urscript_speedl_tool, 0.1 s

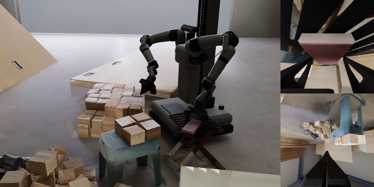R 9 638 1753, -52 58 -62, 77 0 -64, 0. L 312 733 1490, -26 87 -42, 85 0 -53, 89. Camera 1050, 0 34 94, 100 0 0

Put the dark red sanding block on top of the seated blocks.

speedl(in_tool([0.000, 0.000, 0.000, 0.00, 0.00, 0.00]), a=5) # right
rq_move(255) # right
speedl(in_tool([0.000, 0.000, 0.000, 0.00, 0.00, 0.00]), a=5) # left
rq_move(1) # left
